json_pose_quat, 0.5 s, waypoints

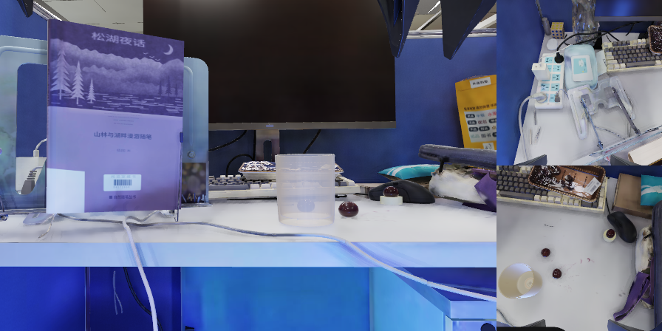R 351 -215 219, 62 13 -77, 23 -97 3, 73. L 330 306 270, 74 1 -67, 1 -100 0, 74. Camera -40 -5 73, 100 2 1, 2 -100 -1
{"right": {"position": [0.351, -0.215, 0.219], "rotation": [0.026, -0.934, -0.116, -0.336], "gripper": 0.073}, "left": {"position": [0.330, 0.306, 0.270], "rotation": [0.001, -0.913, -0.006, -0.408], "gripper": 0.074}}

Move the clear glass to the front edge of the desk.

{"right": {"position": [0.363, -0.124, 0.139], "rotation": [0.044, -0.953, -0.222, -0.200]}}
